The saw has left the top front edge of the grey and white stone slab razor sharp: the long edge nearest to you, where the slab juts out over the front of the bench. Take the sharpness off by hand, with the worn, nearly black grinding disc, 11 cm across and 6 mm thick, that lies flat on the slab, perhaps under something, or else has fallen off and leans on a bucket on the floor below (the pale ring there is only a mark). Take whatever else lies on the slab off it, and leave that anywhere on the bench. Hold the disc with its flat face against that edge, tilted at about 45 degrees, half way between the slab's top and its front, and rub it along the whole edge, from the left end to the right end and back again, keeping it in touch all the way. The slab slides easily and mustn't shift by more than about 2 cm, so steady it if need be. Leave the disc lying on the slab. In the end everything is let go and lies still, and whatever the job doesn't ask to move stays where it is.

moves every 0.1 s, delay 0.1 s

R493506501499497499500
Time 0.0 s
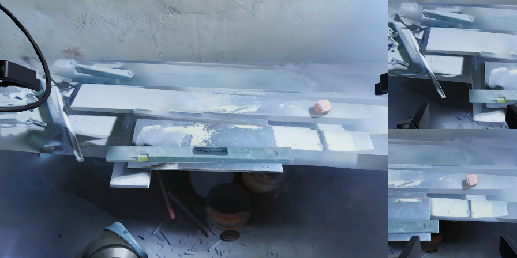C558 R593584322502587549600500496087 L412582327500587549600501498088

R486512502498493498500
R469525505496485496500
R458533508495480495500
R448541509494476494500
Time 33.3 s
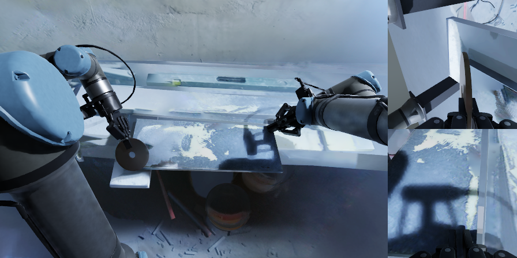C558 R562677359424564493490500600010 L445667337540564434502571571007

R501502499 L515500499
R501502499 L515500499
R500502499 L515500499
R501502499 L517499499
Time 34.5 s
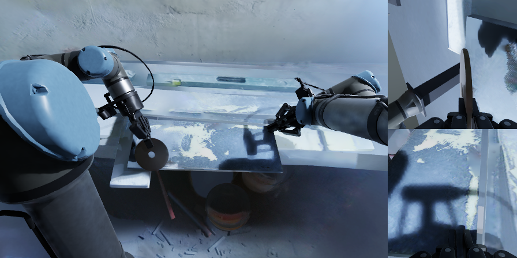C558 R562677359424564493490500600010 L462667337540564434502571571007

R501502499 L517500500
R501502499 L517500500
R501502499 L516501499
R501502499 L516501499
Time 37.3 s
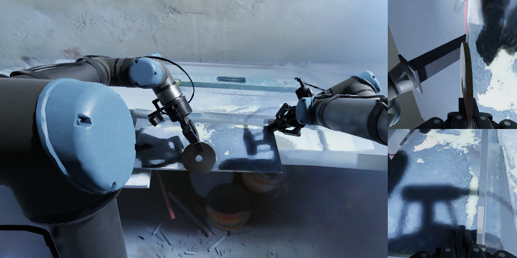C558 R562677359424564493490500600010 L503668334547561436503571571007

R501502499 L515502498
R501502499 L515501499500499499493
R501502499 L515501499500498499493
R501502499 L516501499
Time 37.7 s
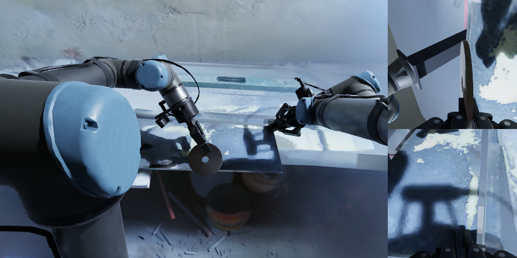C558 R562677359424564493490500600010 L509669333548561437502571570007

R501502499 L516501499500499499493
R501502499 L516501499500499498493
R501502499 L516500499
R501502499 L516501499
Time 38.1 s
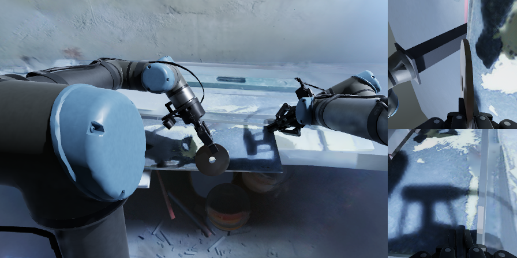C558 R562677359424564493490500600010 L515669333550560438503571570007

R501502499 L515501499500499499493
R501502499 L515501500
R501502499 L515500500
R501502499 L516501499500499499493
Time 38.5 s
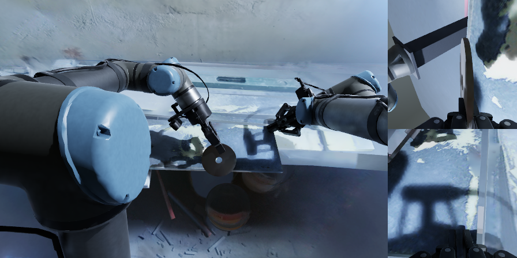C558 R562677359424564493490500600010 L521669332551559438502571570007

R501502499 L516500500
R501502499 L516500500500498498493
R501502499 L516500499
R501502499 L516500499
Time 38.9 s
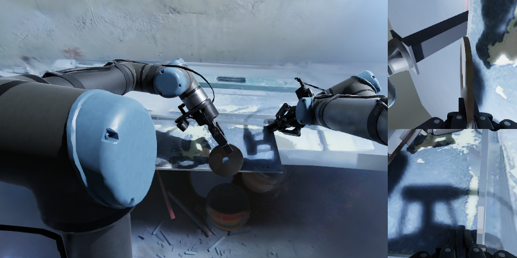C558 R562677359424564493490500600010 L527669332554558439502571570007

R501502499 L515501499500499499493
R501502499 L515501499
R501502499 L515501500
R501502499 L516501499500499499493
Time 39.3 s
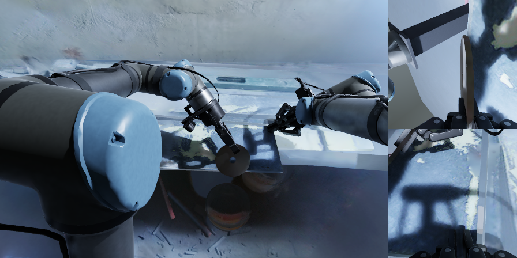C558 R562677359424564493490500600010 L532669332555558440502571570007

R501502499 L516500500
R501502499 L516500500500498498493
R501502499 L516501499
R501502499 L516500500
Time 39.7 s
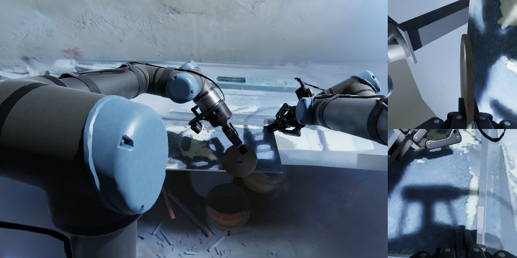C558 R562677359424564493490500600010 L538669332557557441502571570007

R501502499 L515501499500499499493
R501502499 L514500500
R501502499 L515500499
R501502499 L516501499500499499493
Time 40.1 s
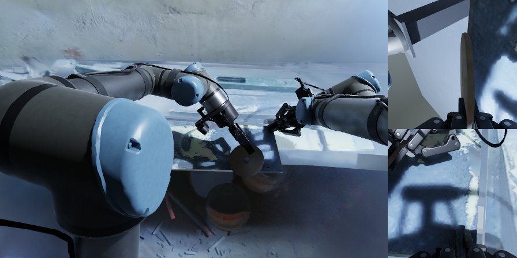C558 R562677359424564493490500600010 L544669332558556441502571570007

R501502499 L516500500
R501502499 L516501500500499499493
R501502499 L516501500500499499493
R501502499 L516500500
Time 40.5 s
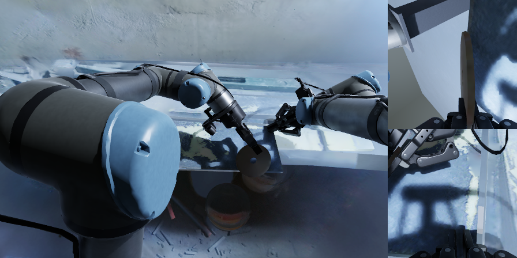C558 R562677359424564493490500600010 L549669332560555442502571570007

R501502499 L514500500500499499493
R501502499 L515500500500499499493
R501502499 L515501499
R501502499 L516500499500499499493
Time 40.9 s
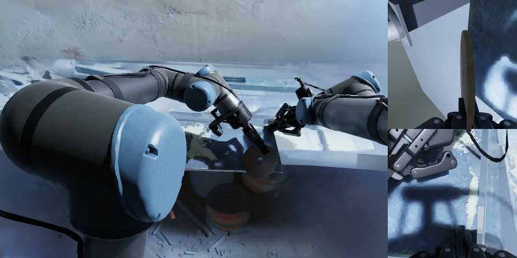C558 R562677359424564493490500600010 L556669332562554443502571570007

R501502499 L516500499500499499493
R501502499 L516500500500498498493
R501502499 L516501500
R501502499 L516501501
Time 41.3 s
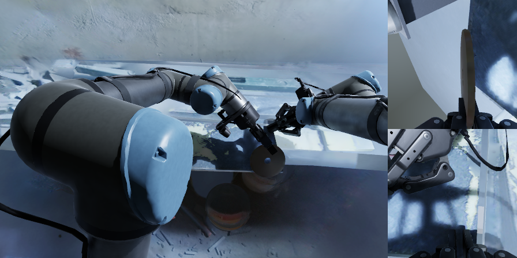C558 R562677359424564493490500600010 L562668332564553444502571570007

R501502499 L514501500500499499493
R501502499 L514500500
R500502499 L514501499
R500502499 L516501499
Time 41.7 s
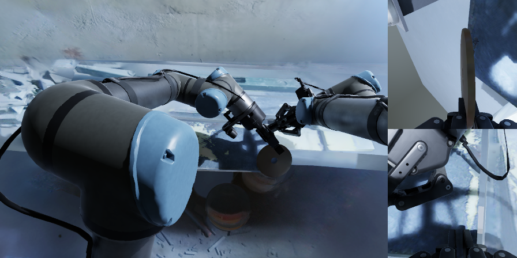C558 R562677359424564493490500600010 L567668332565552445502571570007

R501502499 L516501499
R501502499 L516500500500499499493
R501502499 L516501499
R501502499 L516500499
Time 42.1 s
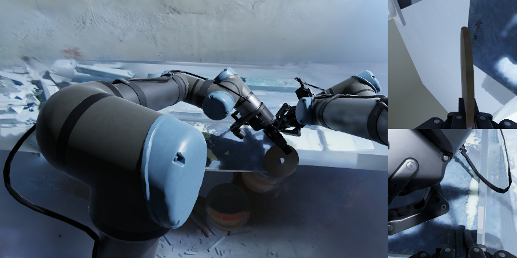C558 R562677359424564493490500600010 L573668332566552445503571570007

R501502499 L515501500
R501502499 L502500501
R501502499 L491501502
R501502499 L482500502
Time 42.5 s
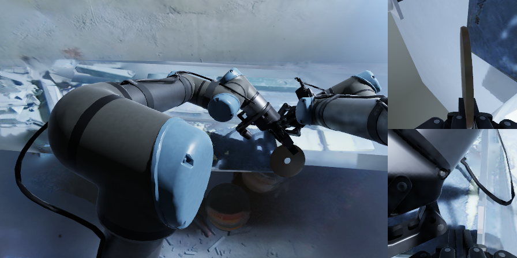C558 R562677359424564493490500600010 L576669332566552445503571570007

R501502499 L482500502
R501502499 L481500502501501501493
R501502499 L481501501
R501502499 L481501502
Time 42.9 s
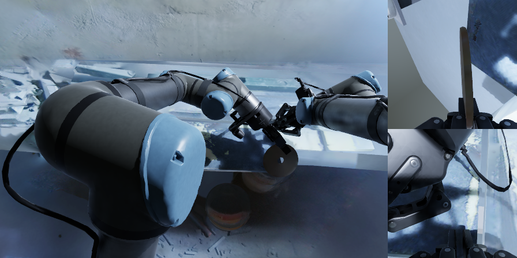C558 R562677359424564493490500600010 L571668332566552445503571570007

R501502499 L482502501500500501493
R501502499 L482501501500501502493
R501502499 L481502501
R501502499 L480501501500502502493
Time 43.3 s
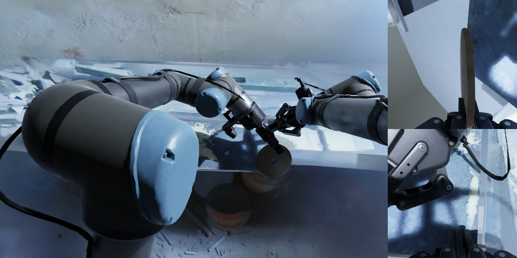C558 R562677359424564493490500600010 L564668332564553444503571570007

R501502499 L481501501
R501502499 L481501501
R501502499 L481500502501501501493
R501502499 L481501501
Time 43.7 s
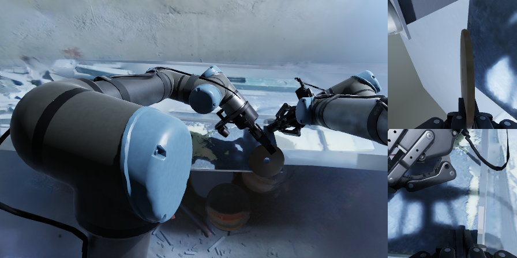C558 R562677359424564493490500600010 L559668332563553443503571570007

R501502499 L482501501501501502493
R501502499 L482501501500501502493
R501502499 L481501501
R501502499 L481501501500502502493
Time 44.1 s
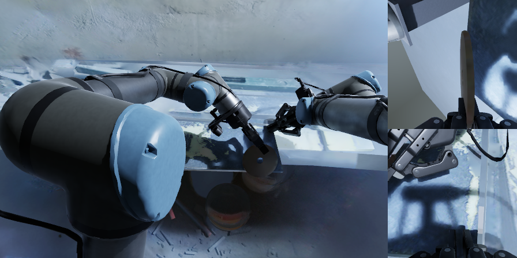C558 R562677359424564493490500600010 L552669332561554443503571570008

R501502499 L481501501
R501502499 L481501501
R501502499 L481500501501501501493
R501502499 L481500501
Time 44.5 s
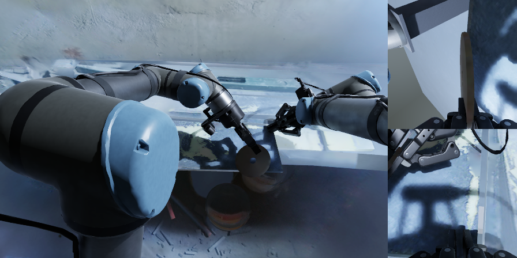C558 R562677359424564493490500600010 L546669332560555442503571570007

R501502499 L482501501501502502493
R501502499 L482501501
R501502499 L482501501
R501502499 L481500501500501501493
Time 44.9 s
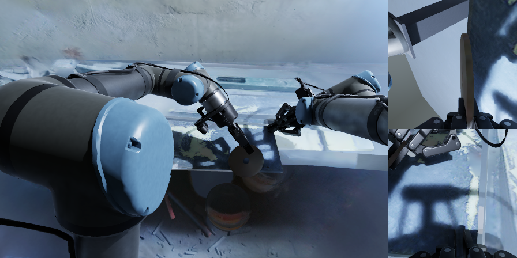C558 R562677359424564493490500600010 L541669332558556441503571571007

R501502499 L480501501
R501502499 L480501501500502502493
R501502499 L481500501
R501502499 L481500501501502502493
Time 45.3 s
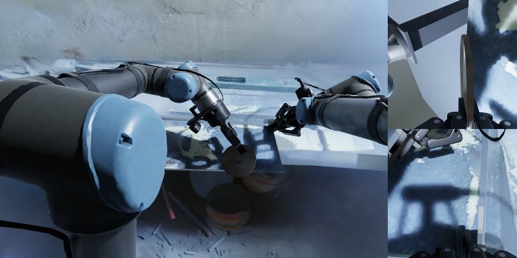C558 R562677359424564493490500600010 L534669332556557440503571570007

R501502499 L483500501
R501502499 L482501500
R501502499 L482501500500501502493
R501502499 L481500501
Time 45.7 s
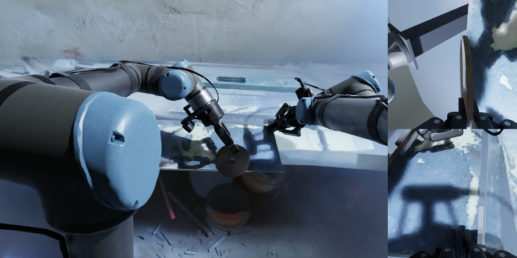C558 R562677359424564493490500600010 L529669332555558440503571570007

R501502499 L481500501
R501502499 L481500501501501501493
R501502499 L481501500
R501502499 L482500501500502502493
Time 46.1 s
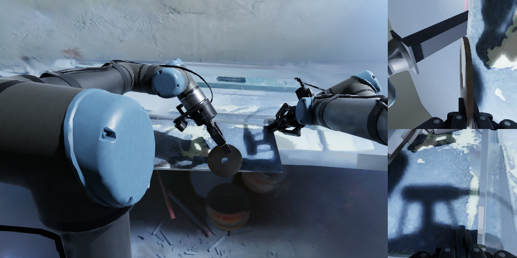C558 R562677359424564493490500600010 L523669332553559439502571571007

R501502499 L482500501
R501502499 L483500501500502501493
R501502499 L482500500
R501502499 L482500501501502502493
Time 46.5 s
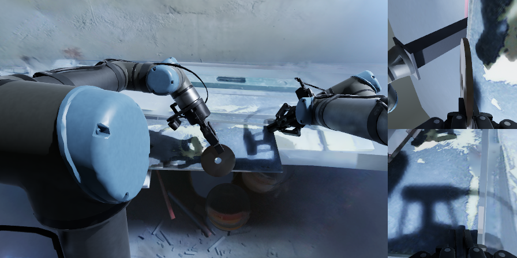C558 R562677359424564493490500600010 L517669333551559438503571570007

R501502499 L481500501
R501502499 L482500501
R501502499 L481499502500501501493
R501502499 L481500501
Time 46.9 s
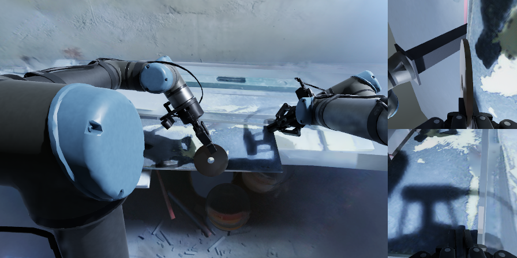C558 R562677359424564493490500600010 L511669333549560437502571570007

R501502499 L482500501500502502493
R501502499 L483499501
R501502499 L483498502
R501502499 L482498503501501501493
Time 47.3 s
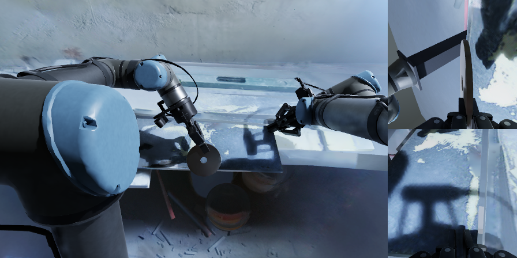C558 R562677359424564493490500600010 L506669333547561437502571570007

R501502499 L482499502
R501502499 L482499502500502502493
R501502499 L482498502
R501502499 L482498502
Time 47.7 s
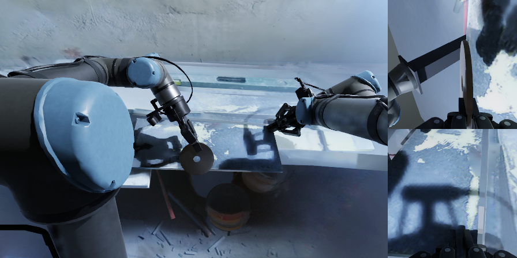C558 R562677359424564493490500600010 L499668334545562436502571570007

R501502499 L483499502500501501493
R501502499 L483499503
R501502499 L483498504501502501493
R501502499 L482498503
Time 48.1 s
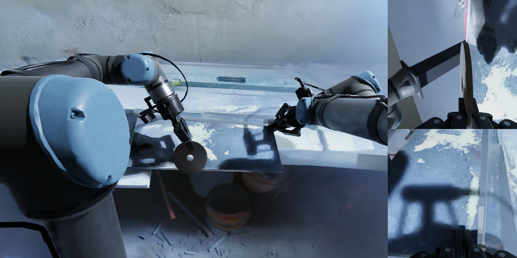C558 R562677359424564493490500600010 L493668335544562435502571570007

R501502499 L482498503501502502493
R501502499 L482498503
R501502499 L482499503
R501502499 L481499502500501501493
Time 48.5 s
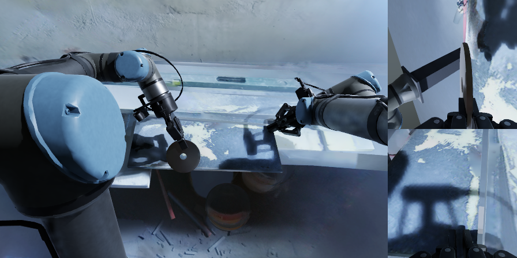C558 R562677359424564493490500600010 L487667336542563435502571570007

R501502499 L482498502
R501502500 L483498502
R501502500 L483499502
R501502499 L482499502
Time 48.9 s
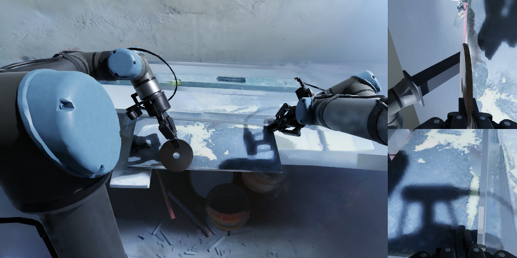C558 R562677359424564493490500600010 L482667337541563434502571570007

R501502499 L482499502
R501502499 L482500501
R501502499 L482500501
R501502499 L482500501
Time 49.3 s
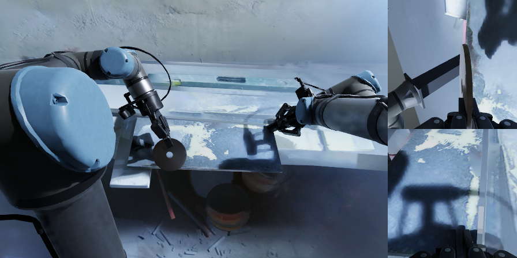C558 R562677359424564493490500600010 L476667337541563434502571570007

R501502499 L483500501
R501502499 L483500500
R501502499 L482500500
R501502499 L482499500
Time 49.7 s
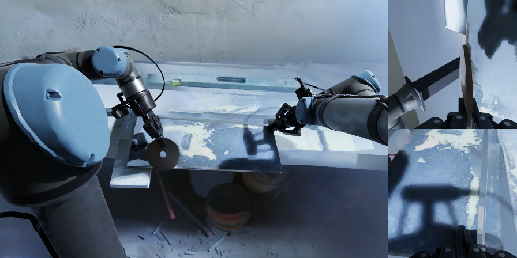C558 R562677359424564493490500600010 L470667337541564435502571570007

R501502499 L482499500
R501502499 L482499500
R501502499 L482500500
R501502499 L483500500
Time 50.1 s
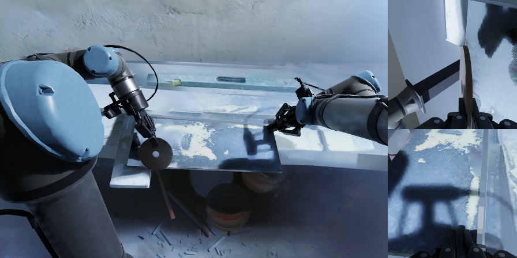C558 R562677359424564493490500600010 L464667338541564435502571570007

R501502499 L484500500
R501502499 L483500500
R501502499 L483500500
R501502499 L482500500
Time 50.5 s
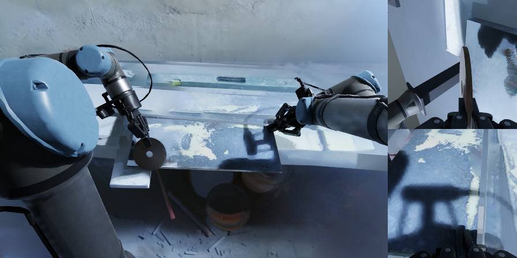C558 R562677359424564493490500600010 L459667338541564435502571570007

R501502499 L483499501
R501502499 L482499502
R501502499 L483500501
R501502499 L482501501
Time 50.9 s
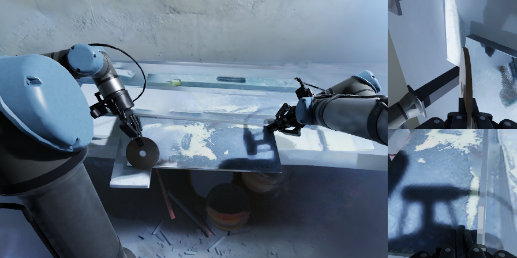C558 R562677359424564493490500600010 L453667338541564435502571571007

R501502499 L483501501
R501502499 L484500501
R501502499 L486500500
R501502499 L487500501
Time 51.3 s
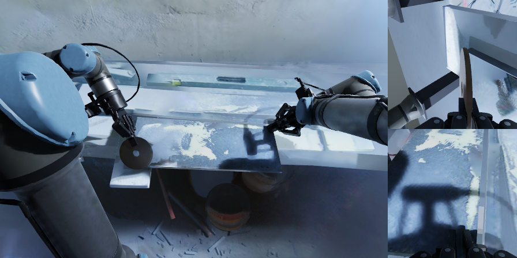C558 R562677359424564493490500600010 L447667339541564435502571571007

R501502499 L489501501
R501502499 L490501501
R501502499 L490501500
R501502499 L490500500
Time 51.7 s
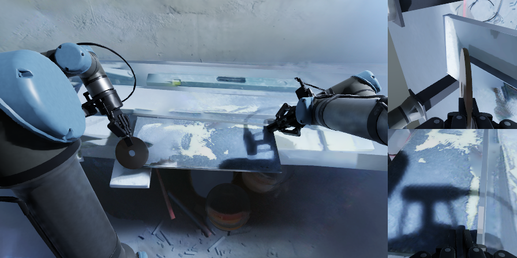C558 R562677359424564493490500600010 L443667339541564435502571570007

R501502499 L491500500
R501502499 L492500500
R501502499 L493500501
R501502499 L494500501
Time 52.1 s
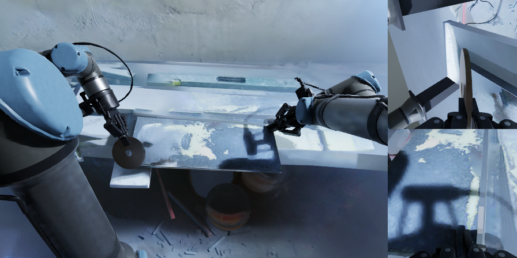C558 R562677359424564493490500600010 L441667339541564435502571571007

R501502499 L495500500
R501502499 L494501500
R501502499 L495501500
R501502499 L495501500
